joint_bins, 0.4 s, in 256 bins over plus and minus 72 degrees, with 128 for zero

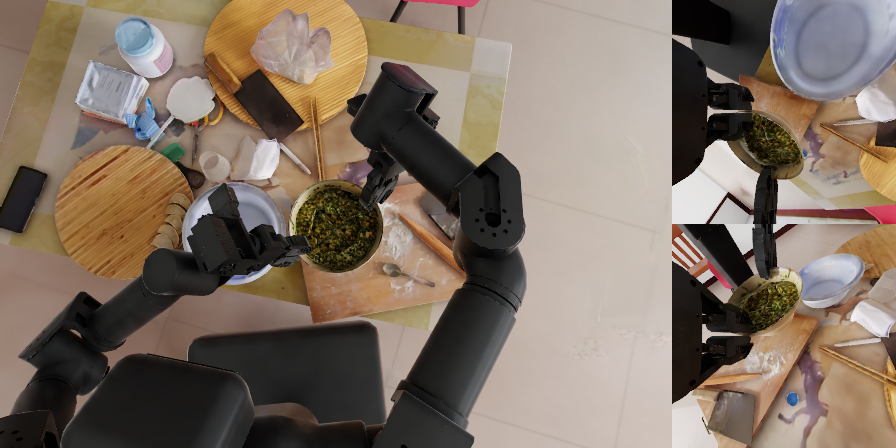R joints -85 -39 95 -73 -42 89 71, 397 -270 192, -43 26 -87, 44 -78 -45, 5. L joints -28 22 -54 -116 136 0 83, 302 -101 191, -2 -49 -87, 43 -79 43, 5. Camera 193 -167 1152, 17 -2 -99, -10 -100 0

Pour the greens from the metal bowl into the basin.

119 132 127 141 69 128 72 0 112 143 127 133 144 145 119 0
